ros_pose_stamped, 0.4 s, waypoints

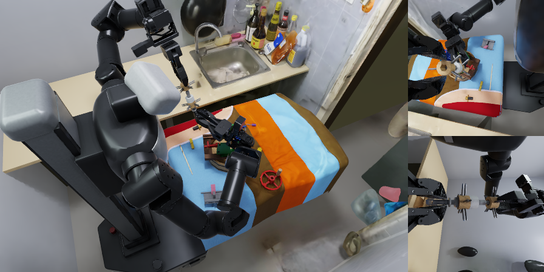R 285 119 293, -50 85 14, 86 51 -5, 11. L 259 178 431, 17 -34 -92, -2 94 -35, 34. Camera 32 -555 1146, 23 53 -82, 92 -40 0
right_pose: {position: {x: 0.2854, y: 0.1192, z: 0.2928}, orientation: {x: -0.340, y: -0.559, z: -0.359, w: 0.666}}
right_gripper: {position: 0.0110}
left_pose: {position: {x: 0.2592, y: 0.1782, z: 0.4312}, orientation: {x: -0.025, y: 0.981, z: -0.177, w: 0.080}}
left_gripper: {position: 0.0336}

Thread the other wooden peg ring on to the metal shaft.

right_pose: {position: {x: 0.2854, y: 0.1192, z: 0.2928}, orientation: {x: -0.339, y: -0.559, z: -0.359, w: 0.666}}
right_gripper: {position: 0.0000}
left_pose: {position: {x: 0.2595, y: 0.1755, z: 0.4256}, orientation: {x: -0.025, y: 0.981, z: -0.176, w: 0.080}}
left_gripper: {position: 0.0000}
